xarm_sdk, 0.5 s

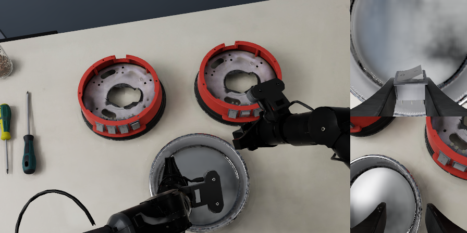R 285 -168 156, 34 45 -83, 37 -87 -33, 40. L 188 -11 83, 29 -13 -95, -96 0 -29, 29. Camera 14 -12 852, 43 -1 -90, -12 -99 -4
right.set_servo_cartesian([285.4, -167.7, 156.4, -158.5, -27.5, 12.7])
right.set_gripper_position(344)
left.set_servo_cartesian([187.5, -11.5, 82.8, -162.7, -7.5, -92.1])
left.set_gripper_position(243)

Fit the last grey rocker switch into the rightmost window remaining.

right.set_servo_cartesian([212.6, -47.6, 173.8, -132.2, -28.4, 21.2])
right.set_gripper_position(354)
left.set_servo_cartesian([217.1, -0.2, 134.3, -137.8, 2.5, -127.4])
left.set_gripper_position(0)
